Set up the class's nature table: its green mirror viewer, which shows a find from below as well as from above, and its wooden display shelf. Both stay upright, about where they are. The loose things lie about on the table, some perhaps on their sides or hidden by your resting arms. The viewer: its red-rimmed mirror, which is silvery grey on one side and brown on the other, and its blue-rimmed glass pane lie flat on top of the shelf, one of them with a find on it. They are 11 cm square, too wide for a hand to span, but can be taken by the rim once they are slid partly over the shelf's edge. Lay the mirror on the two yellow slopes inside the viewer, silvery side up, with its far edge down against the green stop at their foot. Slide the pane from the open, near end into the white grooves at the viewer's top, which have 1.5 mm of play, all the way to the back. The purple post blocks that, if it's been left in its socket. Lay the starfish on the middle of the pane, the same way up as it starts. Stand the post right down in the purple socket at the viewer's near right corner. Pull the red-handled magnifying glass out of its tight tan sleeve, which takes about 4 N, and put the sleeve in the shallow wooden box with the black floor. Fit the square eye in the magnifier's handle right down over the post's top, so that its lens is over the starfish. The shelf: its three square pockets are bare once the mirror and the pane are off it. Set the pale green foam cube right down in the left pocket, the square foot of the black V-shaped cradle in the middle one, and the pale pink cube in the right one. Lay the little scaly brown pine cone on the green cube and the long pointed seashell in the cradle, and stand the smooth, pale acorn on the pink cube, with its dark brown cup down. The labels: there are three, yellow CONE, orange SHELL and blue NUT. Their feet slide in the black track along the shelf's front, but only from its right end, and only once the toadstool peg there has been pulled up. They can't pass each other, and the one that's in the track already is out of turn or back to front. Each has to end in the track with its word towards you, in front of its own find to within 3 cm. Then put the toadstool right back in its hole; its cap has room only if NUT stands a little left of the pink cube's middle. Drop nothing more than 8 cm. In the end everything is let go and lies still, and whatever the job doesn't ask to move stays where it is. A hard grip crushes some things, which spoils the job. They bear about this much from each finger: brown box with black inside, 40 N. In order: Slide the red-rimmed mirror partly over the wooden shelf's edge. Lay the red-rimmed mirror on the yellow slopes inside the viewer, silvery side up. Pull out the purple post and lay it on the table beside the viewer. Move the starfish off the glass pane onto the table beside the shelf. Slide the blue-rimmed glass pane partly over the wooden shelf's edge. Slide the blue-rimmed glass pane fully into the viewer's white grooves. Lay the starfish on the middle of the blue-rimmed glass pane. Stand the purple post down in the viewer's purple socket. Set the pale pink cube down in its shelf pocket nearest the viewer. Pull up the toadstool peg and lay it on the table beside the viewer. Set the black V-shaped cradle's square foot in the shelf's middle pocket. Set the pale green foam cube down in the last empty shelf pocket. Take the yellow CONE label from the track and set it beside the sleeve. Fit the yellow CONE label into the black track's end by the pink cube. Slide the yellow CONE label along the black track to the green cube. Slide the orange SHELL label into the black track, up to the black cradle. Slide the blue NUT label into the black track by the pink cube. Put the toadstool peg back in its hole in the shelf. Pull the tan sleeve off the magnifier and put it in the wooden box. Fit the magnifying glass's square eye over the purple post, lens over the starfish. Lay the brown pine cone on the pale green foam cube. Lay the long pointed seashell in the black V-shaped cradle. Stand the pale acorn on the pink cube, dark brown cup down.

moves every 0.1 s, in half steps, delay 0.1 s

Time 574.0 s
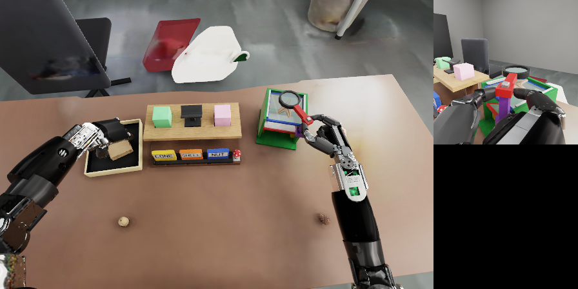C562 R563629335432498573573500568022e584639232 L420661333479595521570500571072e405602260

R500506500 L502508500
R500506500 L502510500
R500506500 L500508500
R500506500 L500500500
R500506500 L500500500
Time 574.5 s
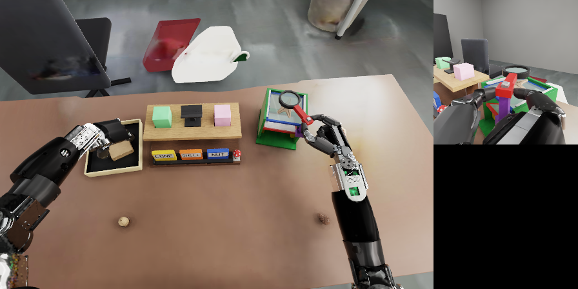C562 R563629335432498573573500568022e584639232 L420662333479595521570500571072e406603260

R500506500
R500506500
R500506500
R500506500
R500506500498500500515 L502500500500500500515
R500506500498500500515 L502498500500500500515
R504504494498500500526 L504484498500500500519
R511498487500500500517 L504468496502500500510
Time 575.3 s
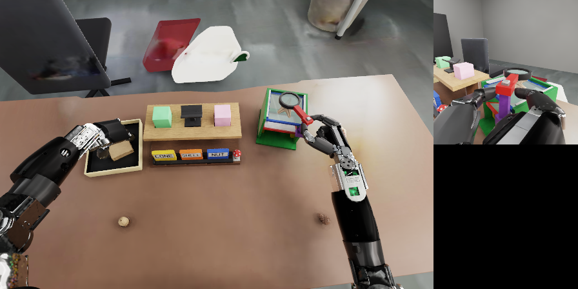C562 R564630335432499573573501568029e584639232 L420662333478595521571501571077e405602260

R526486470502500500510 L505442488502500500505
R541478457500500498505 L509424481502502500500
R541502431493486485505 L518442441510512503495
R534528410486474471505 L525470402514520505495
R531548398483468463505 L523494375511524509490
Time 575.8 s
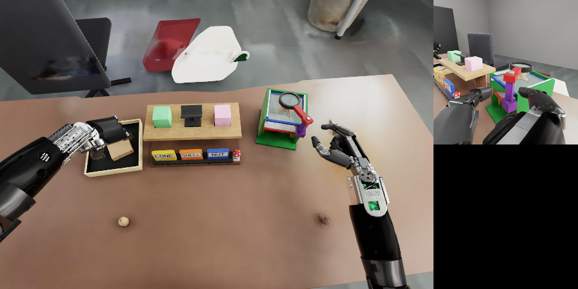C562 R571630323427507568568498573039e590635222 L424649324478594527575498566082e396595252

R527552396481466461505 L523498375513524509492
R528556394479464458505 L525498373511524509489
R526554394479464458505 L525498373511524509493
R525554396479464460505 L527498376513524509489
R525554398479464460505 L525498377511524509493
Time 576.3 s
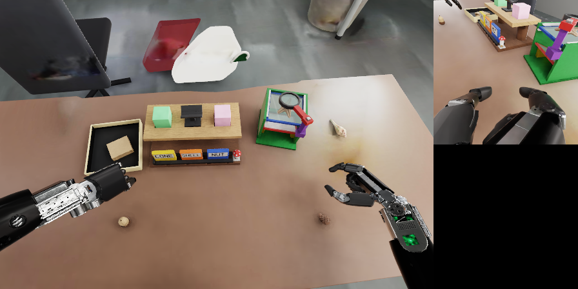C562 R577644296419545537539494592041e601619204 L431648293479587544588498548065e385586233

R522546411482470465505 L522498393510522507492e488474443
R515540425484474473505 L518498411508518505495e493478451
R510530443487480479505 L515498433506512504495
R507520458491484483500 L510500449504508504500
R502508478497492492500 L504500472
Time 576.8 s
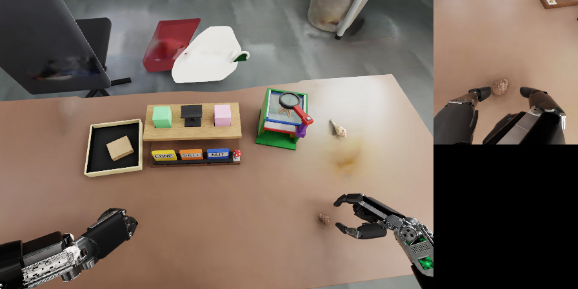C562 R582655276429569511515500599043e605607196 L437648270482582554595500532053e382579221

R500502494 L499500490
hold
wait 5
R490510499500512500500
R482522501500526500500
R476528498500532502500
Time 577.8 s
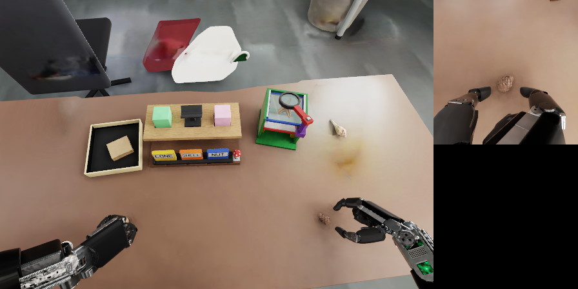C562 R582657275431571514520500598043e604607195 L437648268482582554595500531053e382578220

R478530498500532502500
R480526499500520502500
R484522501500510502500
R490512503500504500486
R496506502498500500486
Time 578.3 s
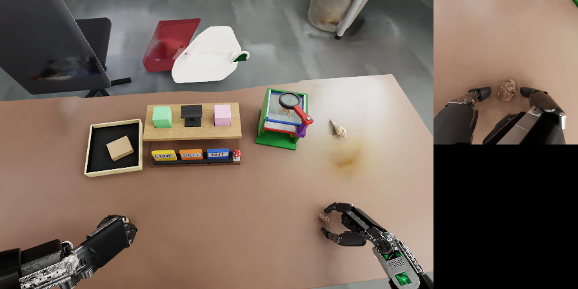C562 R577664275435571527538500592043e599613191 L437648268482582554595500531053e382578220

R498502502500500500479
R498502500500500500485
R498502500500500500476
R500502500500500500481
R500502500500500500481
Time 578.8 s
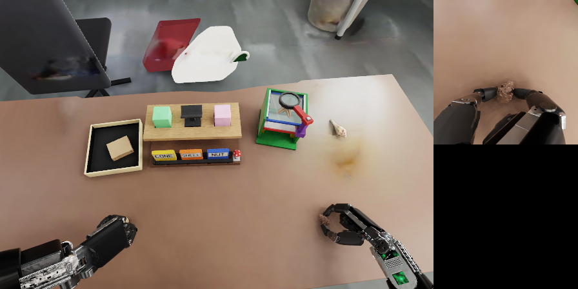C562 R577664275435571527538500592023e599613191 L437648268482582554595500531052e382578220

R500500500498500500481
hold
hold
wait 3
R500474500
R500446500
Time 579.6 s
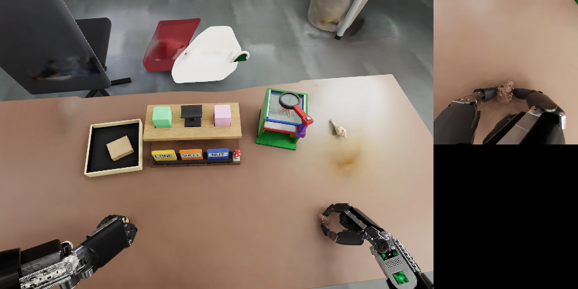C562 R576663275434571526538501592023e599613192 L437648268482582554595500531052e382578220

R467434520504492498490
R431436535504484496490
R404438549506478496490
R394442555508474495490
R390442556508474497490
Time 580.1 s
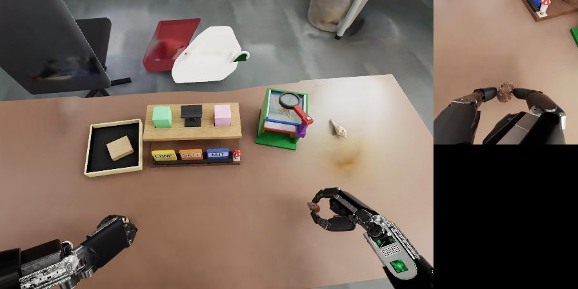C562 R562649283434572520528499596023e603613200 L437648268482582554595500531052e382578220

R390442554506474496490
R390446556506474496490
R389448560508476497490
R389456562508478499490
R389460564506478500490
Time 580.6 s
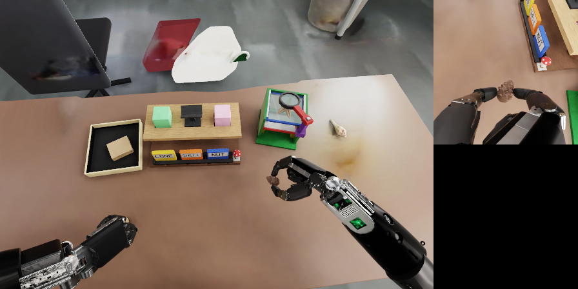C562 R534636297433574509507494600023e602619230 L437648268482582554595500531052e382578220

R387462566504480500490
R387462566506482500490
R387464566506482500490
R389468566504482498490
R389470568504482496490
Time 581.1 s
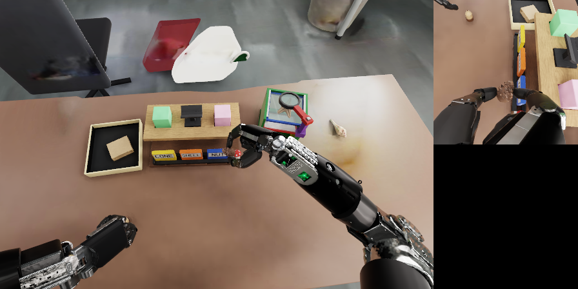C562 R506628314433574500490492599023e585621262 L437648268482582554595500531052e382578220

R389474570504482496490
R391480573505484492490e396446579
R391484573505486490490e389434568
R392486575505486488490
R392488575503486488490
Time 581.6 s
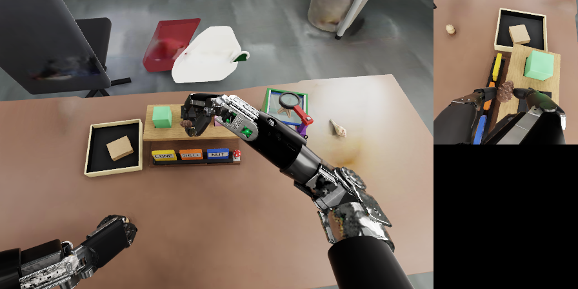C562 R478623333439578492475490596023e558609282 L437648268482582554595500531052e382578220

R407500564503490490490
R422510553503492492490
R460526529
R485534509e453484489
R498526502
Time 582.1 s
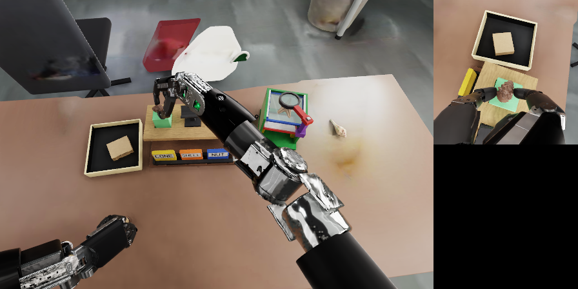C562 R460627345444582489467490594023e528595284 L437648268482582554595500531052e382578220

R498506500
R496498500
hold
hold
hold
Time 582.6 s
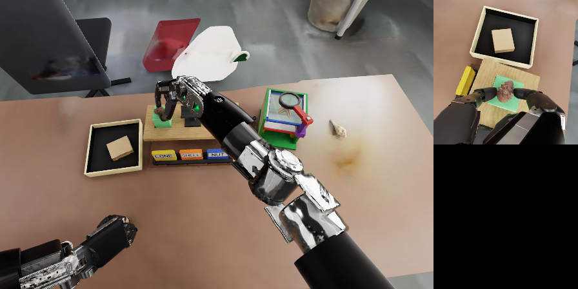C562 R460629345445583489467490594023e526595284 L437648268482582554595500531052e382578220

hold
R498500498
R500504500
R502508500
R502510500
R502508500
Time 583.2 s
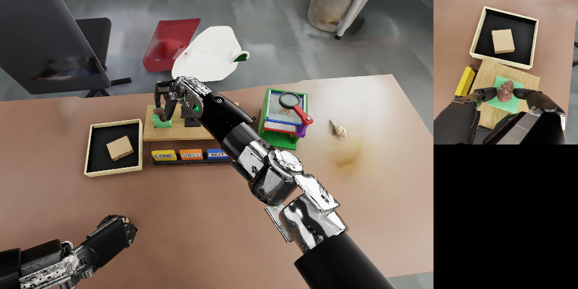C562 R460629345445583489467490594023e526595284 L437648268482582554595500531052e382578220

R502508500
R502508500
R502506500
R500500500
hold
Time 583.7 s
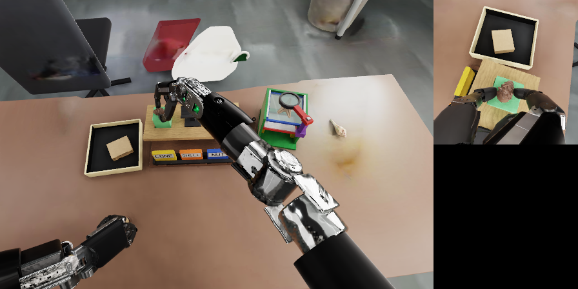C562 R460629345444582489467490594023e526595284 L437648268482582554595500531052e382578220

hold
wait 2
R500502500500500500515
R500502498500500500515
R504492500500500500525
R512482503502500500517
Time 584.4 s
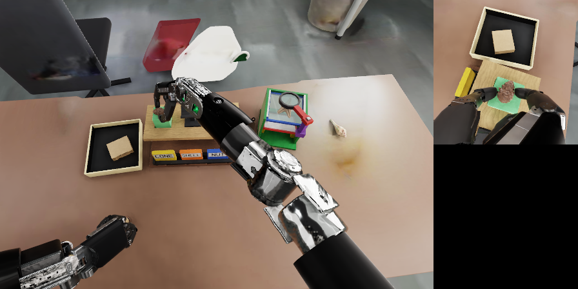C562 R459629345444582489467490594029e527595284 L437648268482582554595500531052e382578220

R526458504502500500510
R538440505500500500505
R578450503498512504506
R610472498498522504506
R633488493496526504506
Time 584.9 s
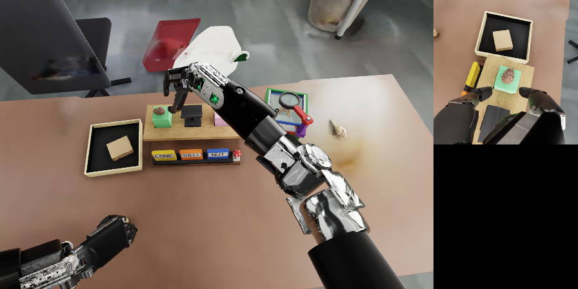C562 R472618346443582492473490596040e542596286 L437648268482582554595500531052e382578220

R629486489496526504506
R631486491496528506507
R631486491496528506506
R633488495496528504506e605488459
R631488497496528504505e597480455
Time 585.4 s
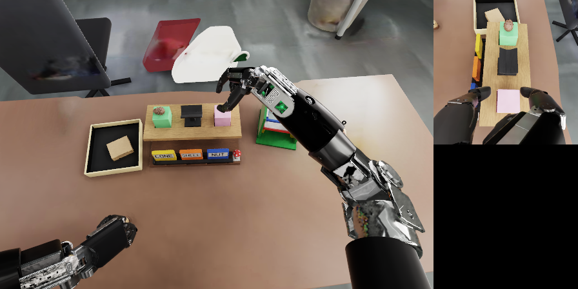C562 R506614344438579504499494600044e573602280 L437648268482582554595500531052e382578220

R632492499494528504505
R630492501493528508505
R632492505493530508500
R632492507493530508500
R632492509493530508500
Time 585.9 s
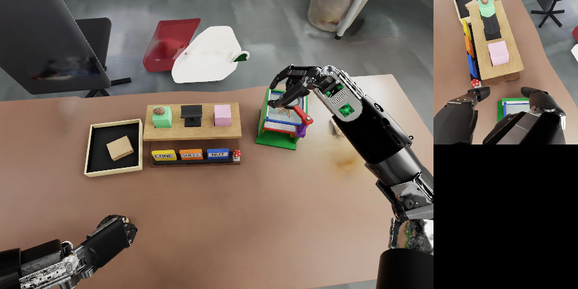C562 R540612345436576516525501597046e593598269 L437648268482582554595500531052e382578220

R634494509493530510500
R634510505495532508500e539480457
R632524503498534504500e535484458
R620552498500534500500
R609574494502536498500
